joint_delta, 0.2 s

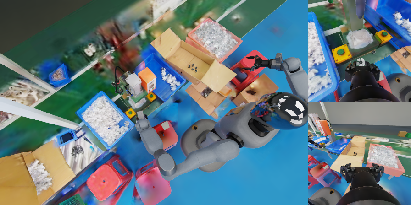R joints -128 52 109 122 50 -34 -51, 300 -457 257, 76 30 -57, 37 -93 -1, 103. L joints -39 -23 100 -81 -82 30 16, 551 418 12, 39 -20 -90, -45 -89 0, 42. Camera 261 526 1373, 22 -19 -96, -65 -76 0

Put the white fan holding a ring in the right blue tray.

L498500503500499500500493
